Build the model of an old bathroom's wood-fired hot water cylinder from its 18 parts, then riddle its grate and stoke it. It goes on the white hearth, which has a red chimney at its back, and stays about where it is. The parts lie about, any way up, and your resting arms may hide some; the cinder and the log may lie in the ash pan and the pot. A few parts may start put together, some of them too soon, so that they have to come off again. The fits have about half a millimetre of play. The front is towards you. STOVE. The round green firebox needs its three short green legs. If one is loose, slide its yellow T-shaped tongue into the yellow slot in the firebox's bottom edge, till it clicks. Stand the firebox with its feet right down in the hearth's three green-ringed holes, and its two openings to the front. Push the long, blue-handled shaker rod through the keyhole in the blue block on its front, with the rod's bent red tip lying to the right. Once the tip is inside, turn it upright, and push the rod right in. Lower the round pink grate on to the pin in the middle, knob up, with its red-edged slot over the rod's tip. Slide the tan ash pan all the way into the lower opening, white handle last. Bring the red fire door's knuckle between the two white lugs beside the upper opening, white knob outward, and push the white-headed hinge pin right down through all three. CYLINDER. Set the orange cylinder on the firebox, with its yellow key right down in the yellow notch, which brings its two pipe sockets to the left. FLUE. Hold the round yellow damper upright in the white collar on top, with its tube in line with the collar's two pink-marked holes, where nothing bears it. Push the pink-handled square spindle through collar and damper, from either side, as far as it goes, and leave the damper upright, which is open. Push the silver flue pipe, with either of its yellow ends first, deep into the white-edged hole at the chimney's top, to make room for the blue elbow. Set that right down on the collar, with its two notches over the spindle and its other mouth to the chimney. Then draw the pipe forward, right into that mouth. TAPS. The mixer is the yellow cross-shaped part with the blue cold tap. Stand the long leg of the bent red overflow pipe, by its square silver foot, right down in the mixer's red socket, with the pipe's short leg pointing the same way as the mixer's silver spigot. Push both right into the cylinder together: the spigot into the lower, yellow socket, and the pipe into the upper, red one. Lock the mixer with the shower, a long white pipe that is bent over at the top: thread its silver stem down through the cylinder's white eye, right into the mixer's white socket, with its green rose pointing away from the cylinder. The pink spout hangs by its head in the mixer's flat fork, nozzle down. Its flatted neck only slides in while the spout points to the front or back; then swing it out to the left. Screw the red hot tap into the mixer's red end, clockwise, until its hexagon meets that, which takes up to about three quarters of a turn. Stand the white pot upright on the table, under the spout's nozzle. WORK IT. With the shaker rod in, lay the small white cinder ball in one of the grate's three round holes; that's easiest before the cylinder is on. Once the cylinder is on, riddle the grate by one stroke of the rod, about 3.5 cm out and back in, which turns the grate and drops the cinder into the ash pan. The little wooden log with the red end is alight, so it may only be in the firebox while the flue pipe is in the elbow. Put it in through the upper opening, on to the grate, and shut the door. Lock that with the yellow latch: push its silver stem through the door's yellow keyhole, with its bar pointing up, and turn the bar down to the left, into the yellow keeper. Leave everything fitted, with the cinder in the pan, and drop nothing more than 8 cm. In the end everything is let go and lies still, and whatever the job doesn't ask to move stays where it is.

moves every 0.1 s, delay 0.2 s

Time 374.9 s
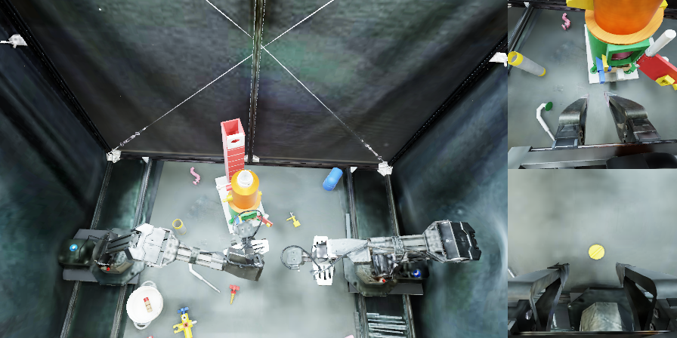C564 R567777296505600493495493400054 L498781321480573565597504525028

R510512508500504490500 L498499460499511493500
R509514508499505488500 L502496458499511491500
R509515509500506487500 L504494451499513490500
R506521505500507484500 L508493451499514490500
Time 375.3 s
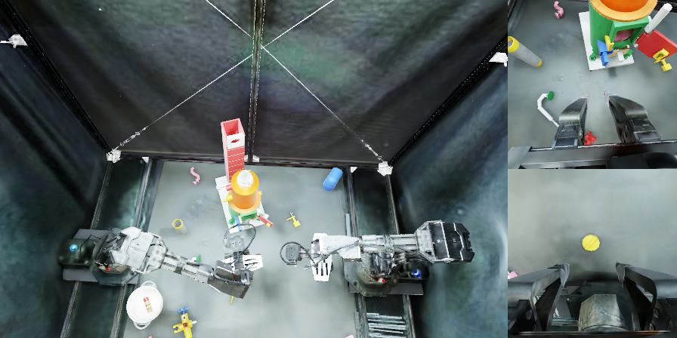C564 R570781298518598492489494401054 L496780309494576565599494516028

R502526502500508482500 L511492456499513491500
R496530494500508481500 L513492462499511492500
R491530487499508482500 L514492463499510492500
R492523486499505487500 L512492468499508493500
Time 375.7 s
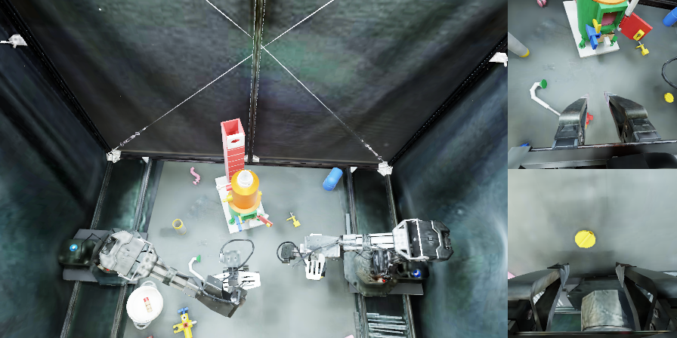C564 R572789299537592489481496402054 L499777296510576564599483504028

R496510492499502494500 L517494465499510492500
R500501497 L524496461499511491500
R500498500 L528499455499513490500
R500497501 L518503464500510494500
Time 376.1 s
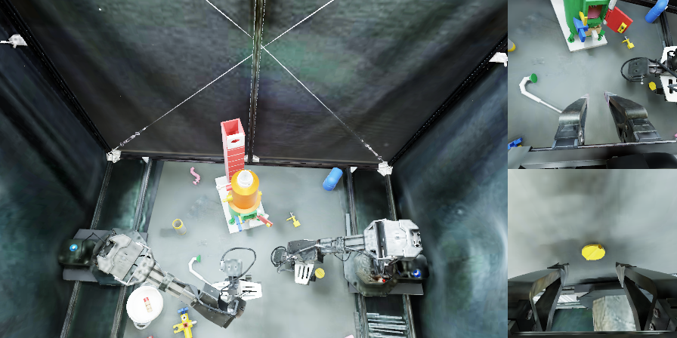C564 R570797296549586486475499403054 L504774289522576562597475497028

R500497501 L521504467500511494500
R500497501 L528505467500512492500
R500498500 L535505464500513491500
R500498500 L524505468500511494500
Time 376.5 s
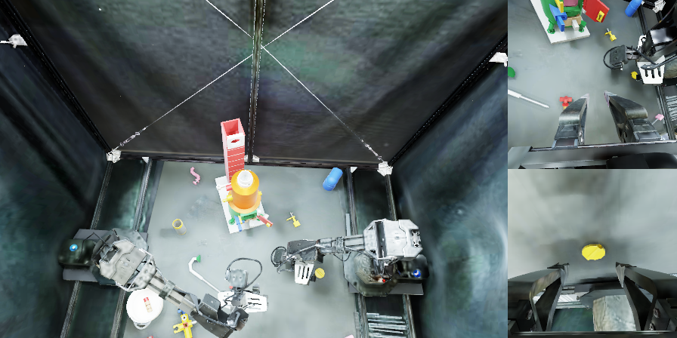C564 R571797296549586486475499403054 L512772281535573559593466488028

R500498501 L525508471500510493500
R500498500 L532512473499511492500
R500498500 L538515472499512491500
R500498500 L526512477499509494500
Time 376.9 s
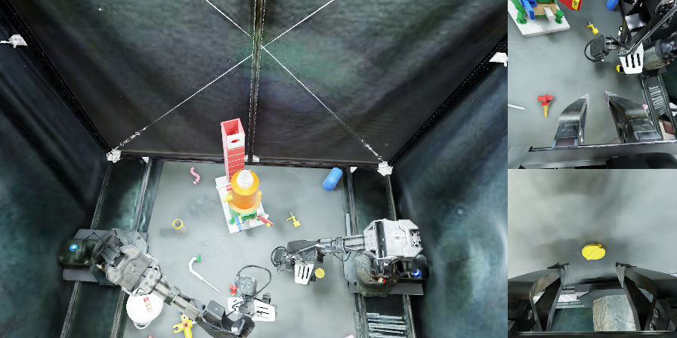C564 R571797296549586486475499403054 L523773274547570554588457479028

L525516481499508494500
R500498501 L530520483499509493500
R500498500 L534525484499510492500
L526518485500508494500
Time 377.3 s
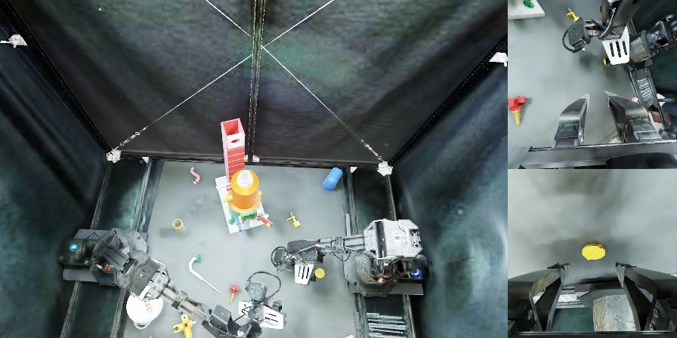C564 R571797296549586486475498403054 L533776269558566549582449472028

R500498501 L521517486500507495500
L517518486500507496500
R500498501 L516518487499507496500
L514516488499506497500
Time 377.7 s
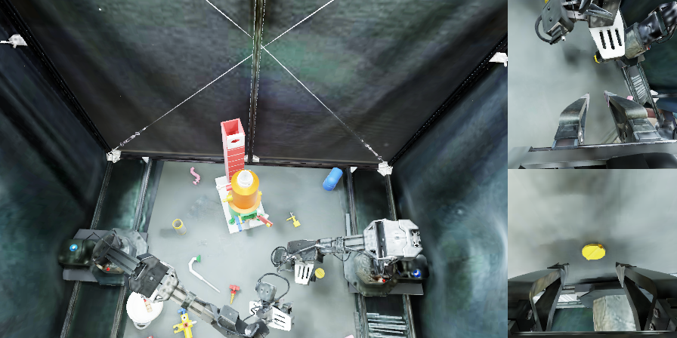C564 R571797296549586486475498403054 L542782268565561544576443467028

R500498500 L511514489500505497500
L509512487500504498500
R500498501 L507510486500504498500
L506509487500504498500
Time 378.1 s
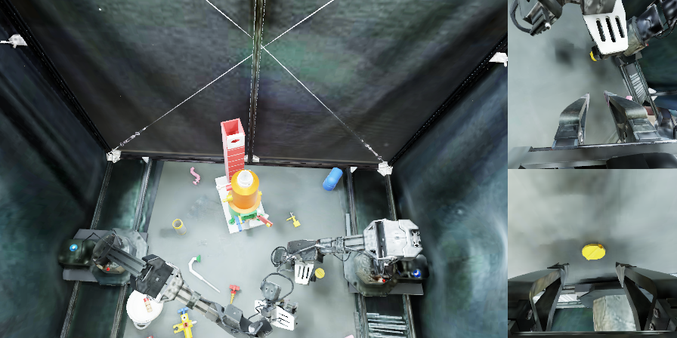C564 R571797296549586486475498403054 L547786268569559541572440465028

R499498501 L506509488499504498500
L505508488499504499500
R500498500 L502504488500504499500
L499503487500503500500
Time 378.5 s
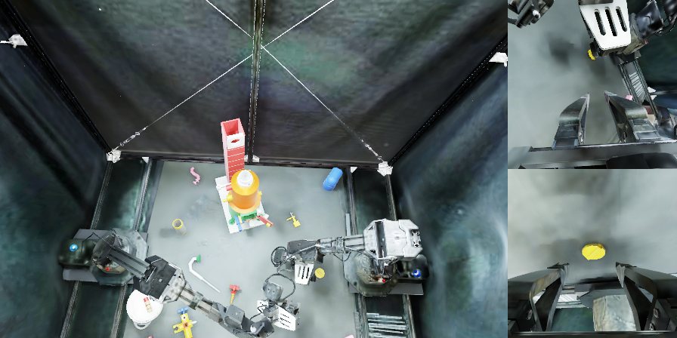C564 R571797296549586486475498403054 L549789267571558540570439464028

L497503485500503500500
R500498501 L497503485500503500500
L498504486500503501500
L498503486500503501500
L498503486500503500500
L498502486500503500500
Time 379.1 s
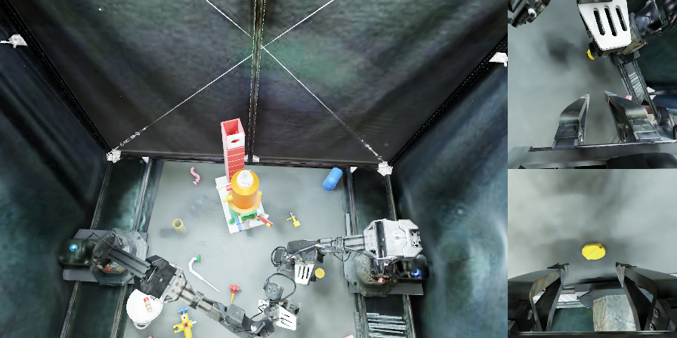C564 R571797296549586486475498403054 L550789268571558540570439463028

L498503486500503500500
L498503485500503500500
L498503486500503500500
L498503484500503500500
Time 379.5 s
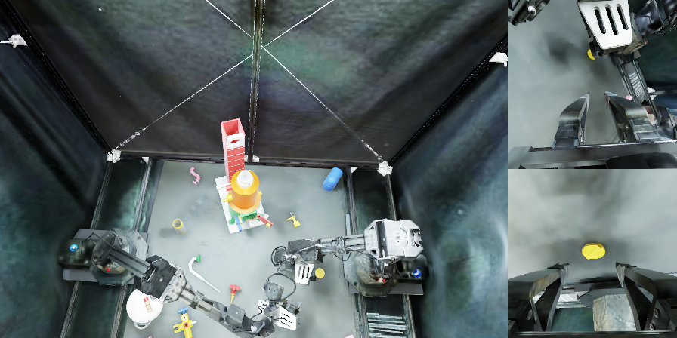C564 R571796296549586486475498403054 L550789268571558540570439463028

L498503485500503500500
L498503485500503500500
L498503485500503500500
L496500500505507500500
L495496514509511499500
L495493513508510498500
L495490511509512498500
L492493507511516499500
L490494505513520499500
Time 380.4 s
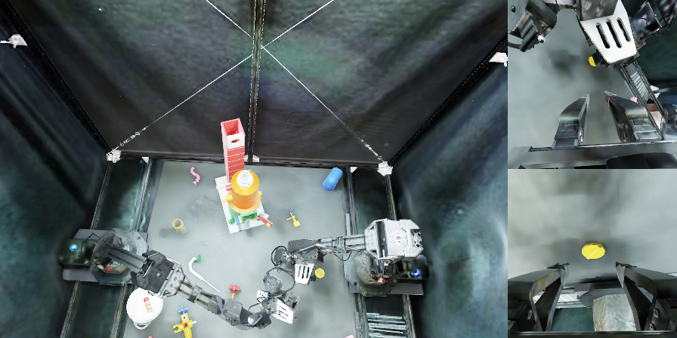C564 R571796296549586486475498403054 L549789275575553539566442452028

L490495507514520499500
L489495507514520499500
L489496508515520499500
L489497507514520499500
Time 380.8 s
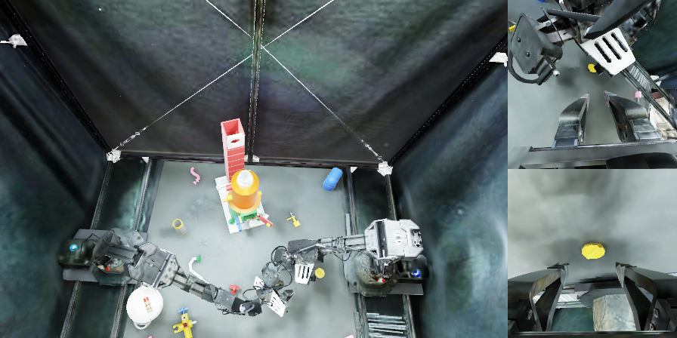C564 R571796296549586486475498403054 L546787281583546532554451432028

L490498506513518499500
L492498502510514500500
L494500495506509501500
L495499490502505501500
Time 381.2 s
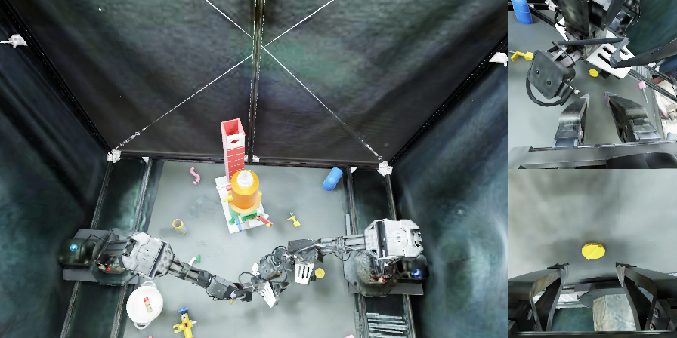C564 R571796296549586486474498403054 L544786287589540522538462416028

L496500491
L496500491
L496501491
L497501491
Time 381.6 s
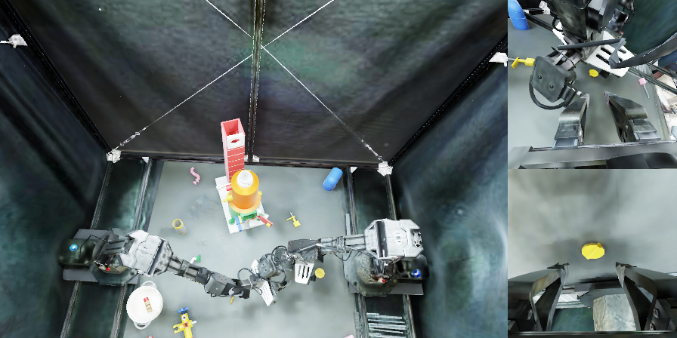C564 R571796296549586486474498403054 L543786287590539519534466413028

L497501491
L497500491
L497501491
L497502491
L497501490
L497501491
L497501491
L497501491
R510489497500495501500 L495500492501504500500
R520478494500490502500 L494500494503506500500
R526470492499486503500 L494499496504507500500
R519478494499489503500 L497498499503505499500
R517480490499487504500 L496500501504506500500
R519478485499483504500 L495501503506507500500
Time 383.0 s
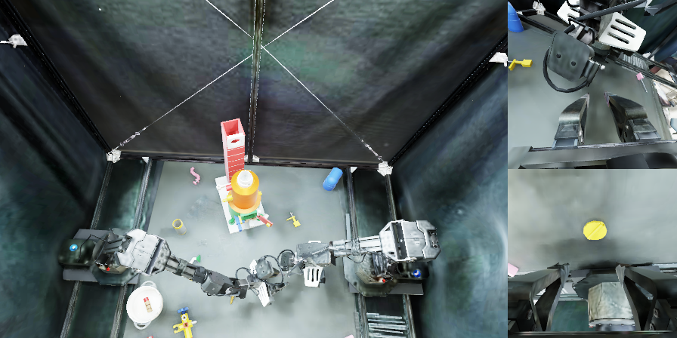C564 R576789294547587490484497401054 L541786285591539515528468410028

R516482487499485503500 L496501502505506500500
R513486485500484503500 L498502500503503500500
R511488483499482504500 L500503499
R507494480499478506500 L500502498
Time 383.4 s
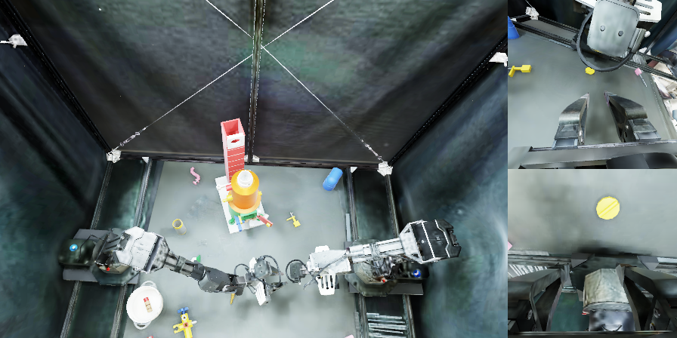C564 R582782290544590497502495400054 L540786286592537511522473406028

R502500481499477506500 L500502498
R495509488499478506500 L500503499
R490515493499477505500 L500502498
R484522504499478505500 L500502498
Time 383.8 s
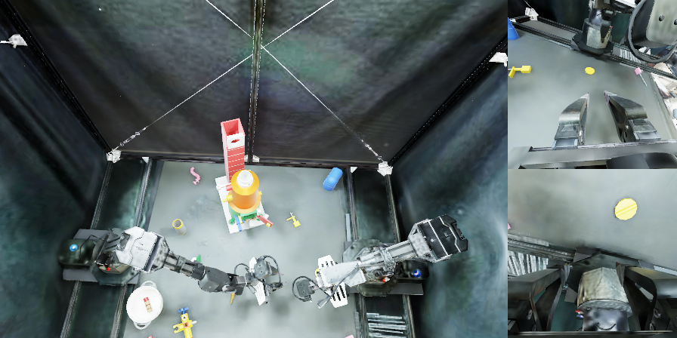C564 R584780284538592506527495404054 L540786286592537510521473406028

R482526512500479505500
R487519511500487504500
R489516513500491503500
R490515515500493502500 L500502499
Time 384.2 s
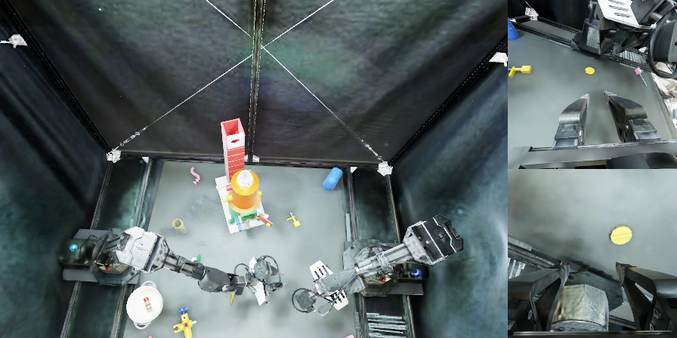C564 R579787285529595513552496414054 L540786286592537510521473406028

R491514516500494502500 L500503500
R492512514500495501500 L500503500
R493510511500496501500 L500503500
R495509509501497501500 L500502499
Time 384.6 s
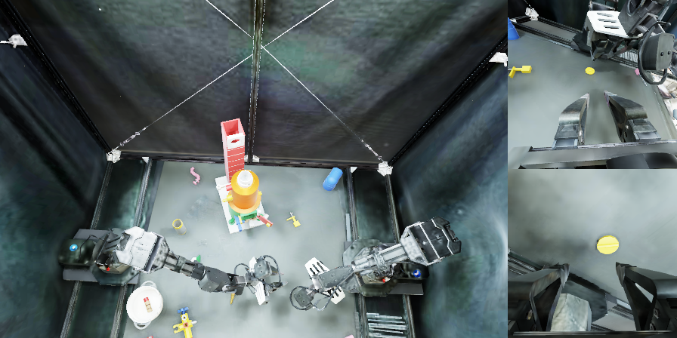C564 R575792290524596515560497420054 L540786286592537511522473406028

R496508508501497500500 L500502499
R496507507500497500500 L500503499
R495507508500497500500 L500502499
R497505506 L500502499
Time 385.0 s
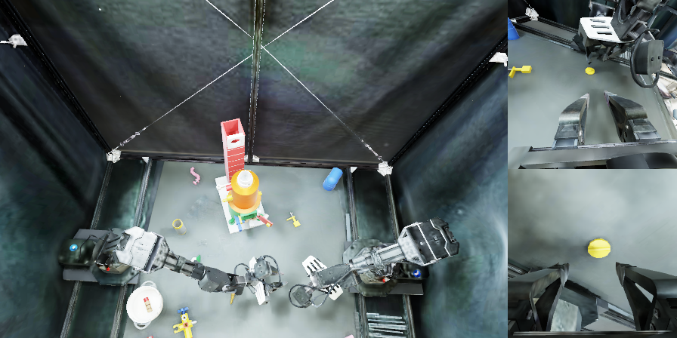C564 R574794292522596516563498422054 L540786286592537511521473406028

R497502502 L500502499
R497500500500500501500 L500502499
R497501500 L500502500
R497500500
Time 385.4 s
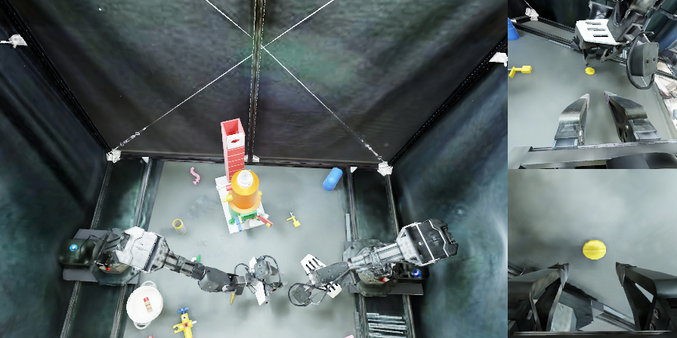C564 R573795294522596516565498424054 L540786286592537511521473406028

R498501500 L500502500
R498500500
R498500500
hold
hold
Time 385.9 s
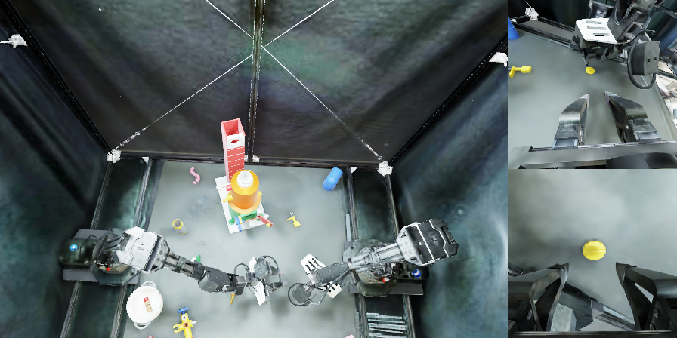C564 R573795294521596516565499424054 L540787286592537511521474406028

hold
R498500500
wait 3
R502509502495497505500
R504517504491495509500
R505514505493497508500
R505514504496499504500
R505515503
R505515502
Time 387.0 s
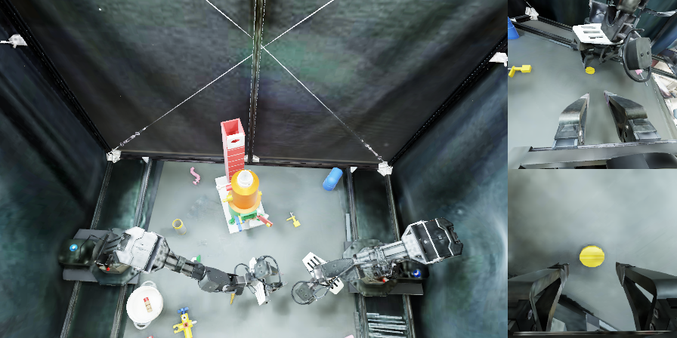C564 R573799294512599510568499427054 L540787286592538511522474406028

R506513503499500500500
R505511502
R504510502
R505511503
